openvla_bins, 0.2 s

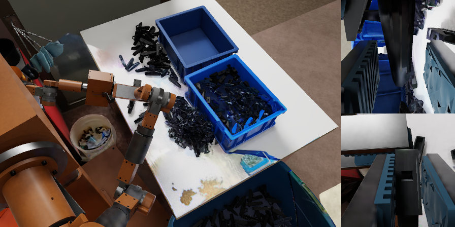R -143 -69 1031, -26 -3 97, 95 14 26, 13. L -167 -80 1076, 95 11 30, -31 57 77, 25. Camera 988, 0 -52 -86

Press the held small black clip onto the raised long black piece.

128 128 128 128 128 128 18 119 121 125 110 119 115 73
